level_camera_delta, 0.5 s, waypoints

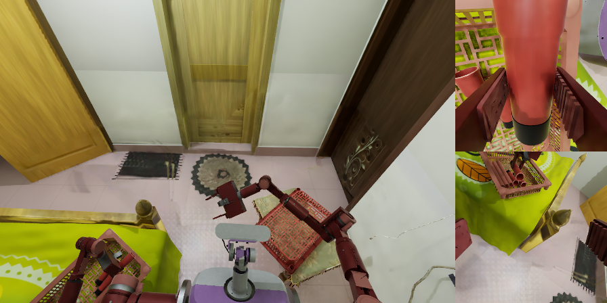R -71 979 538, -84 52 -14, -40 -42 82, 92. L -552 1218 334, 18 98 -3, 71 -15 -69, 35. Camera 1427, 1 72 69, 100 -1 0

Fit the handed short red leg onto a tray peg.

R420493491478493524500 L500500500500500500465
